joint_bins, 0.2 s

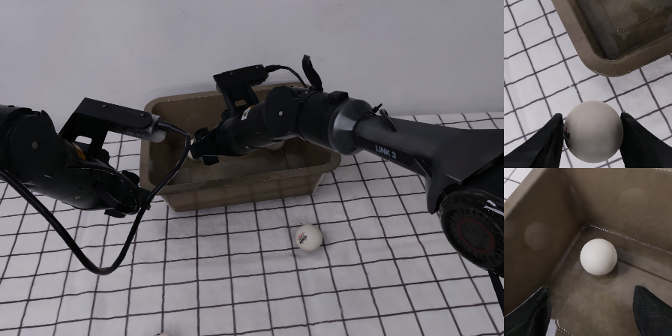R joints 33 138 -113 24 23 -17, 514 85 80, 49 53 -69, 58 -79 -19, 57. L joints -15 90 -57 -2 32 5, 370 198 130, 46 -10 -88, -32 -95 -6, 39. Camera 19 16 544, 69 1 -73, -2 -100 -4

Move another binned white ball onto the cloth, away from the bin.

128 130 136 160 116 97 142 128 128 128 128 128 128 86
